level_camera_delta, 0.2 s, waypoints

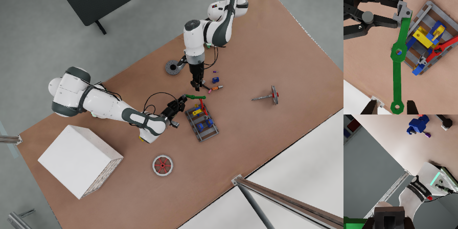R 61 1176 316, 64 23 73, -66 66 37, 30. L 141 1035 346, 17 85 -51, 45 39 80, 32. Camera 1466, -1 98 18, 100 1 0

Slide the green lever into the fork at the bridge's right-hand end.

R500500500500500500470 L503513493499500500501
